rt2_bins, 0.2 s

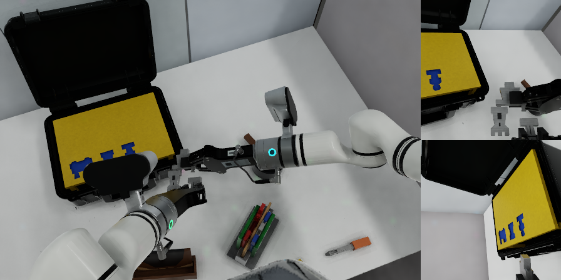R 398 -56 181, 36 86 -35, -8 -35 -93, 8. L 339 -45 195, 44 -47 -76, -33 -88 35, 19. Camera 90 12 841, 45 -17 -88, -35 -94 0

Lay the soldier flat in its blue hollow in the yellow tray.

0 129 127 128 128 128 127 255 123 130 128 128 128 128 232
